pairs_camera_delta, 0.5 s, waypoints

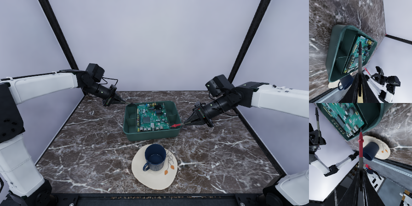R 137 84 506, -76 51 39, 56 83 2, 7. L -163 -6 627, 73 39 57, 53 -84 -11, 7. Camera 578, -1 -76 -65

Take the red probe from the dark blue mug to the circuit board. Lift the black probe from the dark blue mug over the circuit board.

R: position x=-26 y=-7 z=+25 rotation rx=+22.8 ry=-16.5 rz=-11.0 grip=-7 | L: position x=+3 y=-7 z=-6 rotation rx=+1.1 ry=+1.6 rz=-0.9 grip=-7
